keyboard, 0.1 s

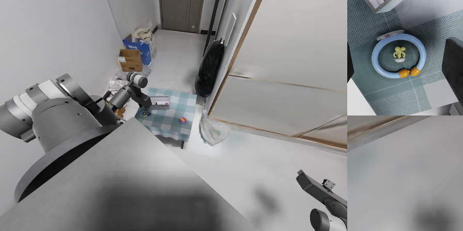R 672 652 62, 52 65 54, 72 -1 -69, 86. L -227 724 563, 2 100 6, 84 1 -55, 60. Base. Head 42 56. Camera 792, 0 83 56, 100 0 0

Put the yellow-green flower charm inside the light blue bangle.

L> d10 r34 w17 i4 q6 l2 x1
